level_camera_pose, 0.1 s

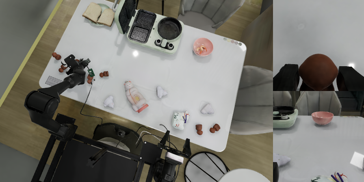R 205 761 -68, 35 11 93, 94 -4 -34, 84. L -372 883 375, -35 67 66, 84 -8 53, 34. Camera 944, 0 98 21, 100 0 0
R551690233535511593594496466084 L407721344465567566584492553034

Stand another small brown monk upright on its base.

L404724344456562566585505552000
